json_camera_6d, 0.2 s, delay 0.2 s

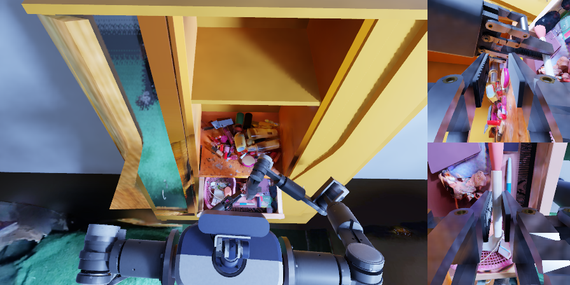R 177 273 1343, 1 41 91, -1 91 -41, 11. L 121 257 1256, 75 -48 45, 2 69 72, 23. Camera 1254, 1 -56 -83
{"right": {"position": [0.177, 0.273, 1.343], "rotation": [1.000, 0.004, -0.011, -0.008, 0.913, -0.409], "gripper": 0.011}, "left": {"position": [0.121, 0.257, 1.256], "rotation": [0.661, 0.533, -0.528, 0.016, 0.694, 0.720], "gripper": 0.023}}

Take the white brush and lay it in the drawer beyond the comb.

{"right": {"position": [0.179, 0.285, 1.363], "rotation": [1.000, 0.008, -0.012, -0.012, 0.916, -0.400], "gripper": 0.003}, "left": {"position": [0.121, 0.257, 1.256], "rotation": [0.661, 0.533, -0.528, 0.016, 0.694, 0.720], "gripper": 0.024}}
